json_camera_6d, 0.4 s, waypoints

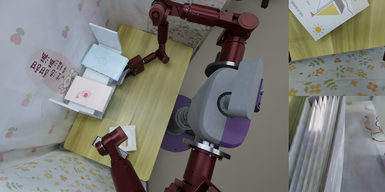R -150 -145 1020, -85 53 -8, -7 -26 -96, 92. L -146 286 789, 0 36 93, 88 44 -17, 92. Camera 1043, 0 -23 -97
{"right": {"position": [-0.150, -0.145, 1.020], "rotation": [0.526, 0.811, -0.256, -0.072, -0.258, -0.964], "gripper": 0.092}, "left": {"position": [-0.146, 0.286, 0.789], "rotation": [0.476, -0.820, 0.317, 0.879, 0.444, -0.173], "gripper": 0.092}}

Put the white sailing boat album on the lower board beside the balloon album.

{"right": {"position": [-0.089, -0.124, 1.010], "rotation": [0.623, 0.765, -0.165, 0.011, -0.219, -0.976], "gripper": 0.092}, "left": {"position": [-0.146, 0.286, 0.789], "rotation": [0.475, -0.821, 0.317, 0.880, 0.443, -0.172], "gripper": 0.092}}
